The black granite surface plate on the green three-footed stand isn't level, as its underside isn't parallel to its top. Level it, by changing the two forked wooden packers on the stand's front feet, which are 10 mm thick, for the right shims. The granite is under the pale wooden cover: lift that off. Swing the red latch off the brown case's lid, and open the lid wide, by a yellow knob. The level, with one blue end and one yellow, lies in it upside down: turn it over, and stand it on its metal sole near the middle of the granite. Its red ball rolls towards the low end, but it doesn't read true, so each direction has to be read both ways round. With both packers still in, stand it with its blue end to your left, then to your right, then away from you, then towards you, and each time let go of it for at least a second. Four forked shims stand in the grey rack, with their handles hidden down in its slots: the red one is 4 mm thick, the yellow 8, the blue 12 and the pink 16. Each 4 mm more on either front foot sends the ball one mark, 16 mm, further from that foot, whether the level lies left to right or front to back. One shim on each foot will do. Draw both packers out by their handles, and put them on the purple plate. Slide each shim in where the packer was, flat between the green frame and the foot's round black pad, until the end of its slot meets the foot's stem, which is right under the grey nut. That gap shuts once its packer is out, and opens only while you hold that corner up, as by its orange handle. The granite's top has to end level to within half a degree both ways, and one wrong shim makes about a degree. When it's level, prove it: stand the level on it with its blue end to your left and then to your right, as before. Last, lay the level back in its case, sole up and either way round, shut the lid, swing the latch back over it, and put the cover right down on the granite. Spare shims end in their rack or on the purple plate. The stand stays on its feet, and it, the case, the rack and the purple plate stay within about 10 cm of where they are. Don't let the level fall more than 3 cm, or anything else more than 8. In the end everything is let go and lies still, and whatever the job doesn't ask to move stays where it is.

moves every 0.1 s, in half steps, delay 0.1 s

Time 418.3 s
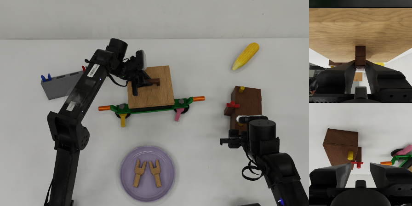C562 R568684321503577564400497507037 L492698379569572506491500600016

L501520502
L501520502
L501518502
L503518503
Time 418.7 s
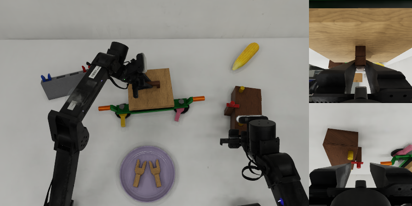C562 R568684321503577564400497507037 L492702379569572506491501600016

L501512502
L500508503
L498506501500502500531
L498504501500502500531
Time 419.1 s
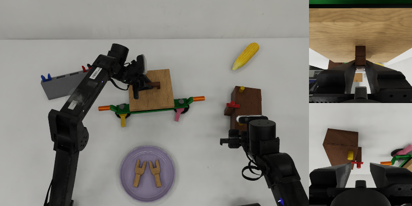C562 R568684321503577564400497507037 L493703379570571506492500600019

L497506500498500501524
L493514501498498504505
L487508500
L480498501
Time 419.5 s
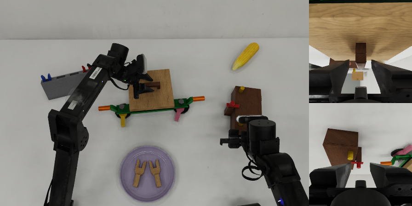C562 R568684321503577564400497507037 L493702379571570506492500600045

L466478497
L454462494
L441448479500500503525
L434442461498500501525
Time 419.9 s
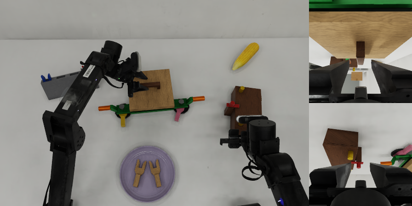C562 R568684321503577564400497507037 L487697378570571506491500600051

L434442445498502501513
L438446440
L452462451
L465476464
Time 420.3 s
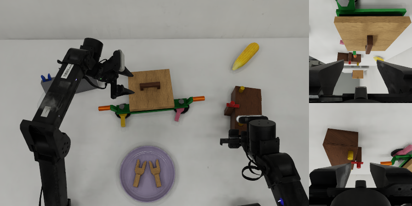C562 R568684321503577564400497507037 L475685370570571507491499600069

L483494480
L494502489
L499504496
L499504496
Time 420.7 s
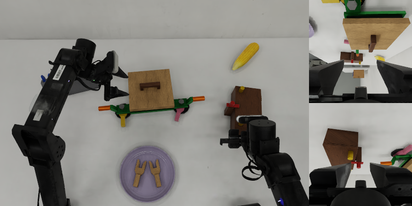C562 R568684321503577564400497507037 L472683367570571506492499600069

L499504496
L499502496
hold
hold
hold
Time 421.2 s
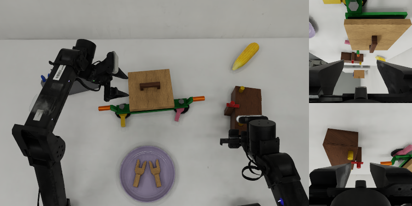C562 R568684321503577564400497507037 L472683366570571506492500600069

hold
hold
hold
hold
